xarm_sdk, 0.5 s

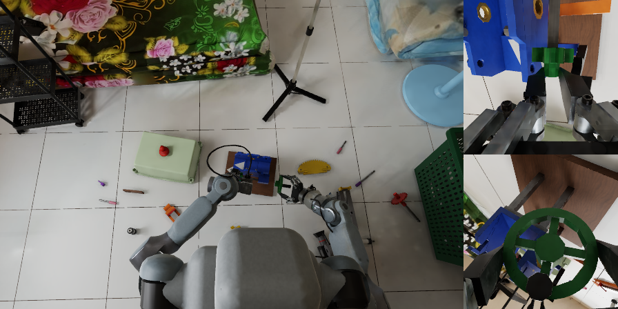R 385 -172 141, 52 64 -57, -80 11 -59, 84. L 410 24 184, 39 -16 -91, -89 18 -41, 14. Camera 59 51 1515, 32 0 -95, 0 -100 0
right.set_servo_cartesian([384.6, -171.9, 141.5, -133.8, 34.6, -67.5])
right.set_gripper_position(704)
left.set_servo_cartesian([409.5, 23.7, 183.9, -155.7, -4.4, -103.1])
left.set_gripper_position(115)

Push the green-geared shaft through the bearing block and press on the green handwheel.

right.set_servo_cartesian([389.1, -175.1, 142.7, -133.7, 33.9, -67.7])
right.set_gripper_position(596)
left.set_servo_cartesian([411.6, 25.7, 183.9, -155.6, -4.4, -103.1])
left.set_gripper_position(0)
